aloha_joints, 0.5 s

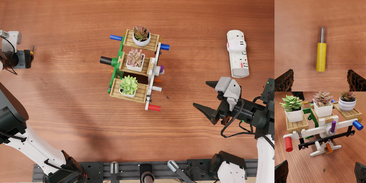R joints -21 51 45 -57 -63 -61, 212 -171 237, 51 76 -41, 83 -56 1, 76. L joints 32 120 85 -30 17 33, 439 468 55, 50 -4 -87, -7 -100 0, 60. Camera 27 19 880, 30 0 -95, -3 -100 -1
[0.551, 2.101, 1.482, -0.517, 0.303, 0.569, 0.65, -0.360, 0.896, 0.789, -1.002, -1.102, -1.071, 0.83]

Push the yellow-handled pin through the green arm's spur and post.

[0.542, 2.162, 1.501, -0.479, 0.312, 0.577, 0.44, -0.360, 0.896, 0.789, -1.002, -1.102, -1.071, 0.83]
